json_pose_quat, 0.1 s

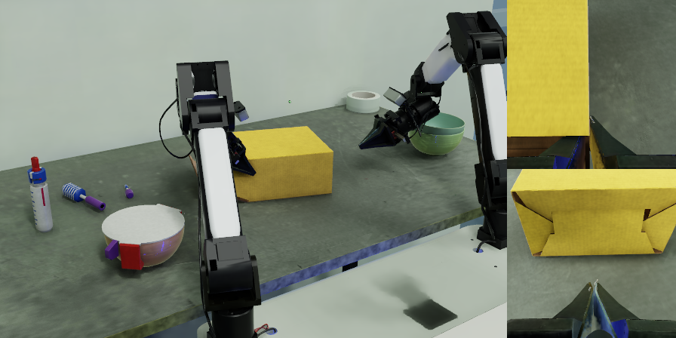R 390 -292 81, 28 84 -47, 94 -33 -3, 0. L 407 19 76, -24 -63 -74, -95 32 4, 3. Camera -640 667 592, 78 -49 -38, -53 -85 0
{"right": {"position": [0.390, -0.292, 0.081], "rotation": [0.310, -0.704, -0.487, -0.414], "gripper": 0.000}, "left": {"position": [0.407, 0.019, 0.076], "rotation": [0.303, 0.551, -0.753, 0.195], "gripper": 0.003}}

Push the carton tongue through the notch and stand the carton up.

{"right": {"position": [0.389, -0.291, 0.081], "rotation": [0.310, -0.703, -0.489, -0.412]}, "left": {"position": [0.409, 0.017, 0.078], "rotation": [0.301, 0.548, -0.754, 0.202], "gripper": 0.000}}
